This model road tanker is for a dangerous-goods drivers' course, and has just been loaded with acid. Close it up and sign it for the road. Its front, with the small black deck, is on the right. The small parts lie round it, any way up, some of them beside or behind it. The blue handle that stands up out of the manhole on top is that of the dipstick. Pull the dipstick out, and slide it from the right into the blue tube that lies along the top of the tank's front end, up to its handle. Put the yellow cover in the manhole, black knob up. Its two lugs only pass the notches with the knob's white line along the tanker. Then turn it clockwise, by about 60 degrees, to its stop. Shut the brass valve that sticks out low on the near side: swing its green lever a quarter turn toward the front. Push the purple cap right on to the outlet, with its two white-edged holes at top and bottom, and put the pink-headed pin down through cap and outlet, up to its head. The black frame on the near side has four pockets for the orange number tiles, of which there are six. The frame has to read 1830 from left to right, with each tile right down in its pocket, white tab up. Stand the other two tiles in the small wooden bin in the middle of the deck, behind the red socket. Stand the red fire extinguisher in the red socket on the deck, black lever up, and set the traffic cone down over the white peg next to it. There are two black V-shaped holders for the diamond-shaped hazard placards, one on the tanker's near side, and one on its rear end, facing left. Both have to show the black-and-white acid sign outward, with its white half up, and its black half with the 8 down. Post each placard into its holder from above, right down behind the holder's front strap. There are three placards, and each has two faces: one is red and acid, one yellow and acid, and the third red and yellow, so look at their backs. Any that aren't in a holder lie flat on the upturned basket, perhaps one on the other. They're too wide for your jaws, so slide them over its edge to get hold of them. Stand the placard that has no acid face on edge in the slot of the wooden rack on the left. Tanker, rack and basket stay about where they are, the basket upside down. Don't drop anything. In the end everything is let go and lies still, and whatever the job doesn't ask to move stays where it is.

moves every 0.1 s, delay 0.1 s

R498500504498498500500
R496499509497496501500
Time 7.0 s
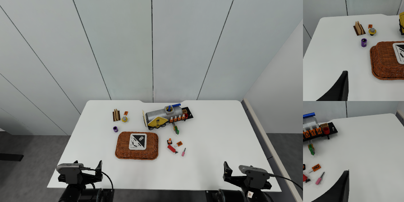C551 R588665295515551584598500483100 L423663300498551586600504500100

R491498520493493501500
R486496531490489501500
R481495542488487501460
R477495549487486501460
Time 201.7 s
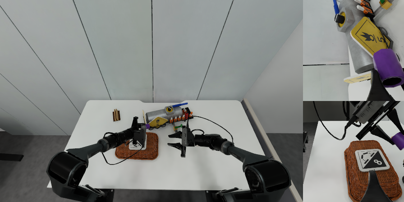C551 R516681331408535518517495598039 L484690358559553561489580442030

L542479458531542508490
L540480456531541507490
L534482458527536504490
L528484462524531503490
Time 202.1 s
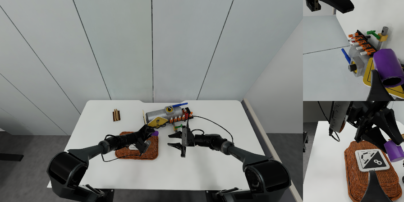C551 R516681331408535518517495598039 L497686346579543543461590481030

L519488471517523501490
L513491478512516500490
L507493487506509499490
L504495492503505499490
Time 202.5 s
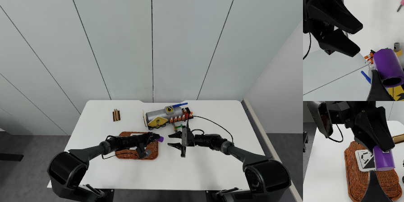C551 R516681331408535518517495598039 L503683337587538530458590508030

L502496496501503499490
L502496497
L502496497
L502495498
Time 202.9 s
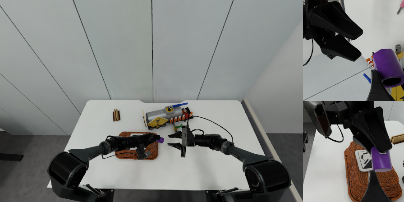C551 R516681331408535518517495598039 L503683336588538529458590510030

L501496499
L501497499
L500497500
L500497501
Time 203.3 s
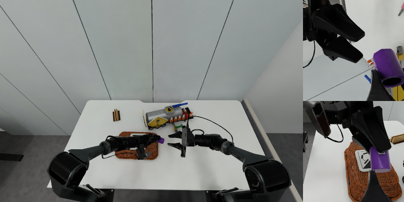C551 R516681331408535518517495598039 L504683336589537527459590511030

L500498501
L500498501
L500498501
L500498501
L500498501
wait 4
R494502500
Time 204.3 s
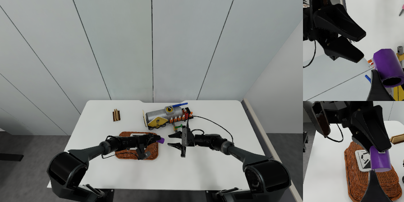C551 R516681331408535518517495598039 L504682336589537527459591511030

R489504501
R481507503499500500500
R476508505
R476508506
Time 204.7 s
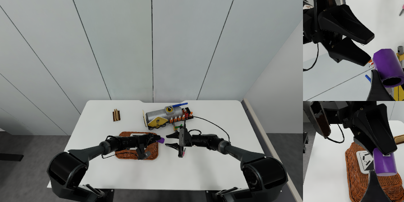C551 R512682332408535517516496599039 L504682336589537527459591511030

R478508505
R483506505
R486505504
R492502503
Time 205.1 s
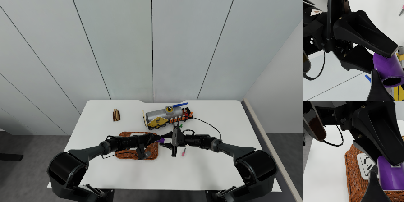C551 R505685333408536517517496599039 L504682336589537527459591511030

R496501501
hold
hold
hold
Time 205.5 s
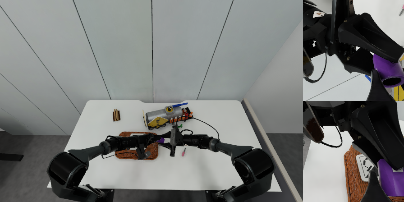C551 R504686334408536517517496598039 L504682336589537527459591511030

hold
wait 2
R500500500500500500462
R500500500500500500462
R500500499500500500472
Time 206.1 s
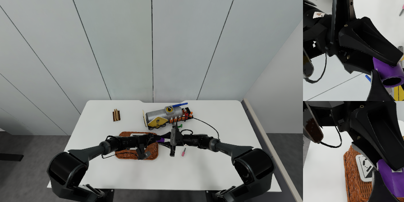C551 R504686334408536518517495598030 L504682336589537527459591511030

R500500499500500500472
R500500499500500500472
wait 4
L500500500500500500514
L500500500500500500509
L500500500500500500508
hold
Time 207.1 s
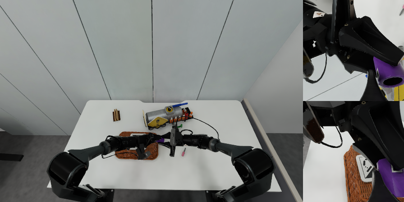C551 R504686334408536518517495598030 L504682336589537527459591511039

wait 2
L494498498
L487496496
R503503504498504502490 L476492491
R505507506496508502490 L468491485
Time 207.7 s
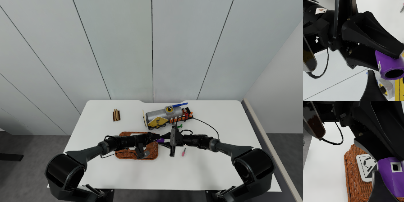C551 R504686334408536518517496598030 L501680336589536529459591512039

R511519513491517503490 L458489486497495500500
R517529519487525504490 L451488490495489499500
R527542525485533501490 L446489504491475496522
R534549528485537498490 L443490515489465492522
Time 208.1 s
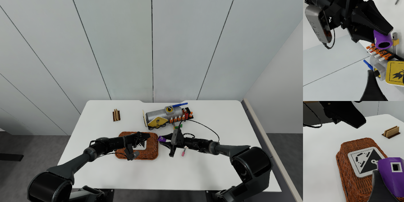C551 R507690336411535529532504595030 L489675335587535535459591509039

R542556527486539493490 L441492522487458489512
R547560525486539490490 L439494526486455486500
R553563521487538485490 L437496523485455483500
R557564518487537482490 L436498520485455481500
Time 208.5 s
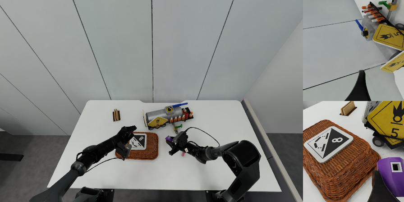C551 R521710345436549559573515566030 L468669342566531569474595482060

R554559517487533481490 L437502514484456478500
R550554517488529481490 L438504509483457476500
R532538524491521486490 L441508503482459474500
R516524531495514491490 L443511498482461473500
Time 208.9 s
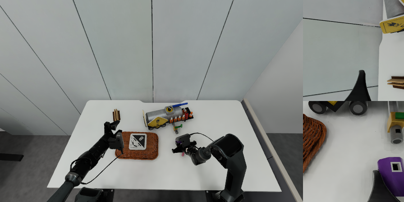C551 R539729350473569568594504533030 L448667348533532589511592463060

R503511530498506496490 L448514494481462471500
R497504525 L452513492482463470500
R498501516 L458513490482464469500
R499501509 L463513487482465468500
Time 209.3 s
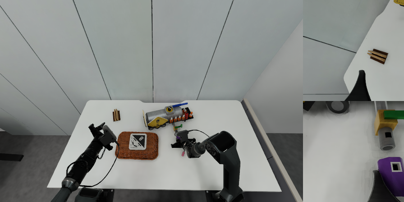C551 R541733357482572567597500526030 L431670346506544590554574460060

R500501505 L470514485481466467500
R500500504 L475514484481467466500
R500500504 L481514483482468466500
R500500505 L486515483483469466500
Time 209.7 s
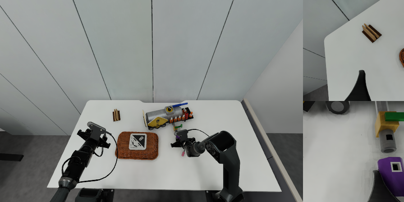C551 R540734358482572567597500526030 L421673342492559580585546475060

R500500504 L492515485485474469500
R500500502 L496513488487478473500
L499511492490485480500
L500509495493489486500
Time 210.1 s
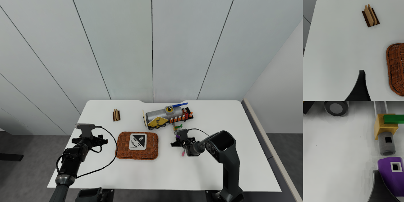C551 R541734359482572567597500526030 L417675337491573567599511501060

L501507497495494493500
L500505499497497497500
L500505500497499499500
L500504501
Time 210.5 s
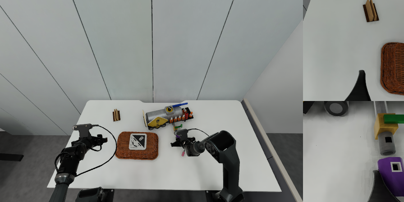C551 R541734359482572567597500526030 L417676335494577563599499511060

L500504501
L500505501
L500504500
L500502500
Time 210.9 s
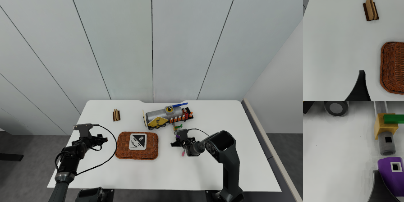C551 R541734359482572567597500526030 L417677335494578562599499511060

hold
hold
hold
hold
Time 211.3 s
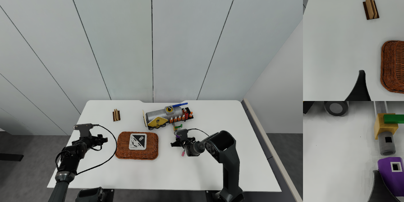C551 R541734359482572567597500526030 L417677335494579561599500510060

R499499503
R498498505501500500490
R498498506
R499500505
R499501504
R500501504
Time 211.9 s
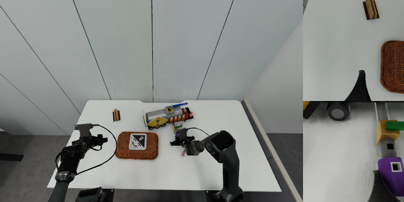C551 R540733361482571568597500526030 L417677335494579561599500510060

R500501504
R500500505
R500499506
R500498506
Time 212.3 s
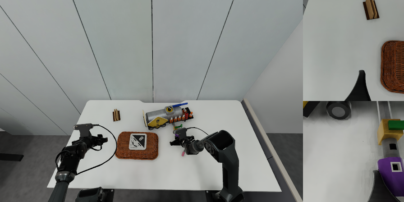C551 R539734361482572567596500527030 L417677335494579561599500510060

R500497506
R501497506
R501497506
R500496506
R500496506
R500496506
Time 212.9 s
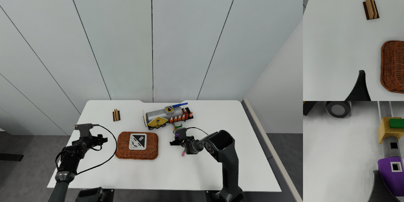C551 R539735361482573566596500527030 L417677335494579561599500510060

R500496506
R500496505
R500496505
R500496505
R500496505
R500496505
R500496505
R500496505
R500496505
R501497501
R502498496501500500490
R502499493
R503500489500500500490
R502500489
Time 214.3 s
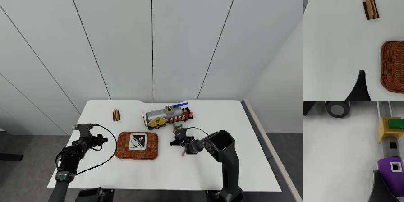C551 R540734361482572567597499526030 L417677335494579561599500510060

R501501489
R501504487497499499490
R501504487497499499490
R501503488497498499490
R501503488497499499490
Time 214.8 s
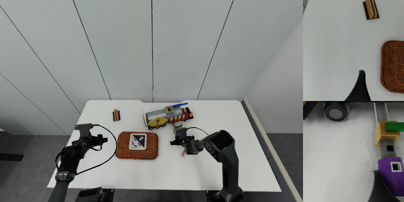C551 R540734362483571568597499525030 L417677335494579561599500510060

R501504490
R500504492
R499503494
R499502496
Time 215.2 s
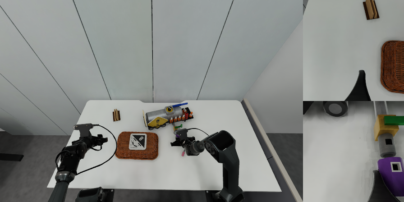C551 R541734360483572567597499526030 L417677335494579561599500510060

R499501498
hold
hold
hold
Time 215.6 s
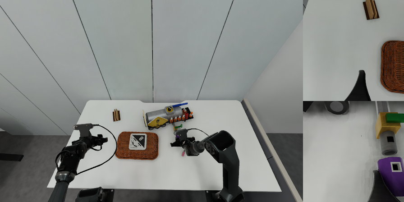C551 R540734359483573566597499526030 L417677335494579561599500510060

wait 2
R500499502501500501490
R500498503
R499497504502500501490
R499496505503500501490
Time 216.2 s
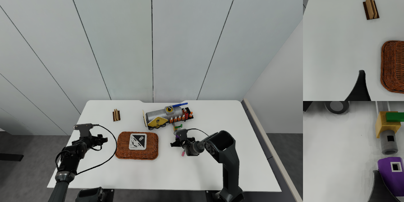C551 R540734359483573566597499526030 L417677335494579561599500510060

R500496505503500501490
R500496505503500501490
R500497505
R500497504
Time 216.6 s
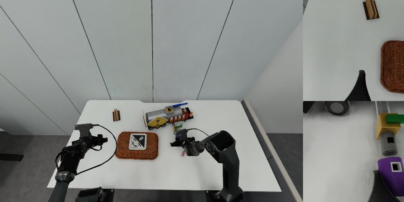C551 R540734359483572567597500526030 L417677335494579561599500510060

R500498504
R500498504
R500498503
hold
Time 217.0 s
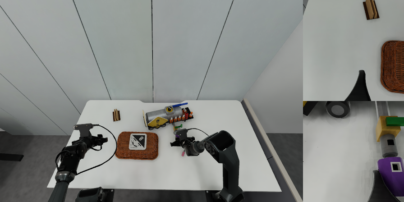C551 R540734360482571568597500526030 L417677335494579561599500510060

hold
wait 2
R501501501
R502501501
R502501503
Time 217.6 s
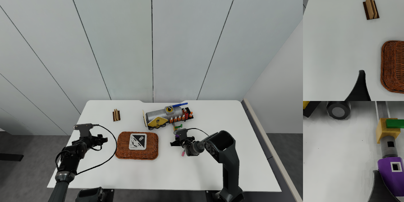C551 R540733360482571568597500526030 L417677335494579561599500510060

R501501504
R500501505
R498501506
R498501505
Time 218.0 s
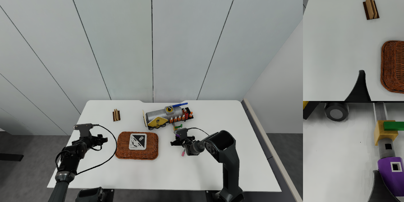C551 R540733361482570569597500526030 L417677335494579561599500510060

R498502505
R498501505
R499500506
R499499505
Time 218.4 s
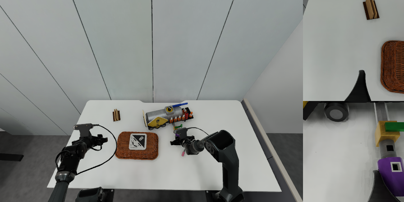C551 R540734362482571568597500526030 L417677335494579561599500510060

R499499504
R499499504
R499499503
R499499503
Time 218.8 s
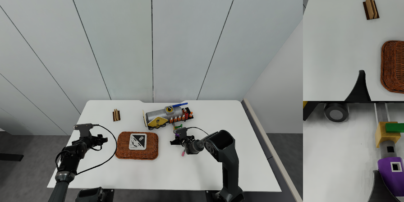C551 R540734362482571568597500526030 L417677335494579561599500510060

hold
hold
hold
hold
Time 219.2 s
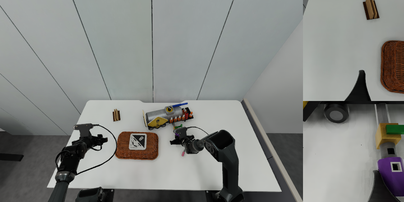C551 R539734363482571568597500526030 L417677335494579561599500510060

R498499505
R497499510
R496499513
R496499513
R497499510
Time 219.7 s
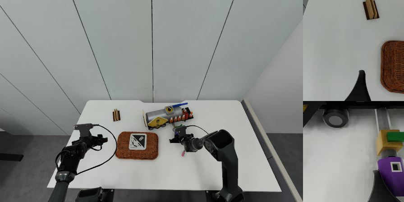C551 R539734365482571568597500526030 L417677335494579561599500510060

R497500508
R498500504
R499500502
R499499502
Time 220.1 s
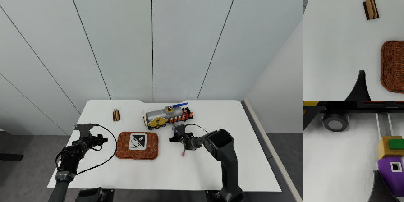C551 R538734368482572568597500526030 L417677335494579561599500510060

R499499502
R499499502
R499499502
R499499502
R499499502
R499499502
R499499502
R499499502
R499499502
R499499502
R499499502501500501514
R499499502501500501510
R499499502501500501507
R501502497
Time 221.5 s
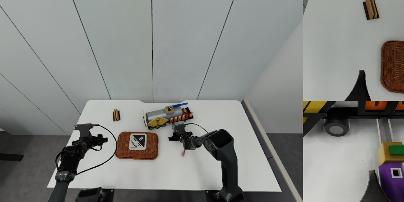C551 R537733369481570569597500526039 L417677335494579561599500510060

R502504495
R502504495
R504500491
R505495487
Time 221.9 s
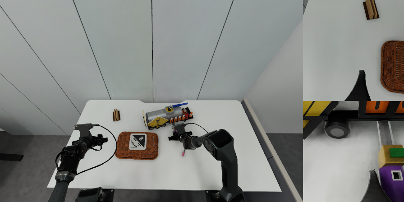C551 R537733369481570569597501526038 L417677335494579561599500510060

R506484479
R506472474
R498471462497492498500
R488476451494483496500
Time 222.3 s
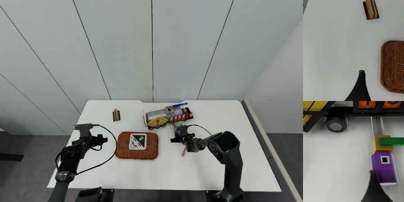C551 R540728363481570569597500526038 L417677335494579561599500510060

R477487440489470491500
R470496433486461487500
R473502433486456483500
R479504434487454481500
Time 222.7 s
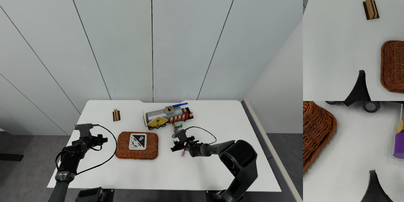C551 R535722349471577557588498548038 L417677335494579561599500510060

R489505439490455478500
R496505443491455476500
R503504451494456474500
R507503458496457473500
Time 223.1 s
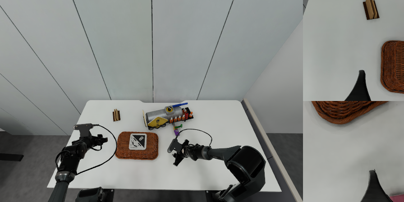C551 R530724328468591526548491588038 L417677335494579561599500510060

R510500468500458472500
R512498474502458471500
R514496482504459470500
R515494487505460469500
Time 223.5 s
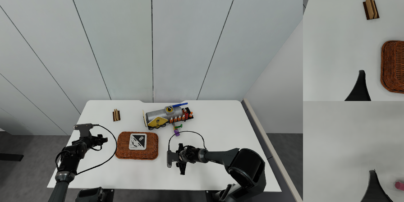C551 R533725317488598514499486599038 L417677335494579561599500510060

R515494492508461468500
R515494496509462468500
R515494502512463467500
R513492506514464467500
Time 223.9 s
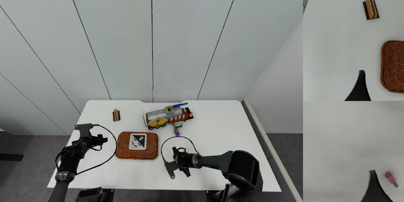C551 R536723315511597522452486587038 L417677335494579561599500510060

R510492512515466469500
R508493516516468471500
R508502521514475478500
R510509523512482483500
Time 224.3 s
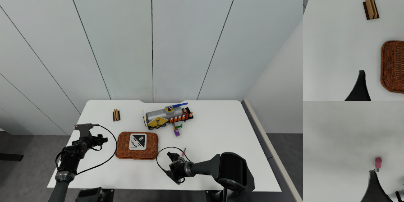C551 R538722318528586543420496560038 L417677335494579561599500510060

R511513519508490489500
R511512514504495494500
R509507508502499497500
R507503503
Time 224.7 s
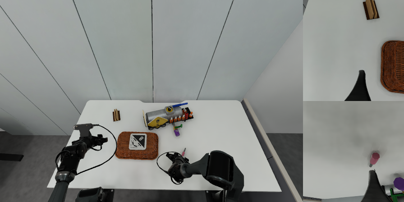C551 R539726324530579553412500548038 L417677335494579561599500510060

R505500501
R506499500
R506499500
R506499500
R505499500
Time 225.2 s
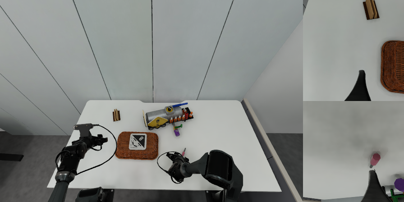C551 R540727324529579553412500548038 L417677335494579561599500510060

R504499501
R503499501
R503499501
hold
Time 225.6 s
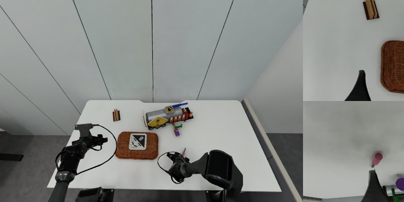C551 R541727324530579553413501548038 L417677335494579561599500510060

hold
hold
hold
R501505503
R503510506
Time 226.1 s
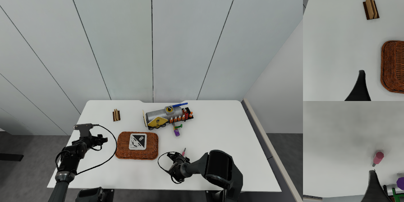C551 R541726324531578554413501549038 L417677335494579561599500510060

R506518511
R506523514
R505523513
R503521512
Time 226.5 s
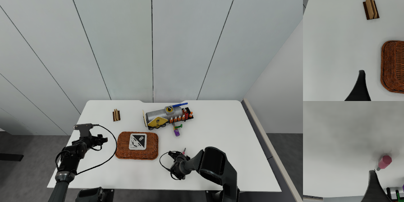C551 R544732328533577554413502549038 L417677335494579561599500510060

R501516509
R500513506
R498508503
R497505501
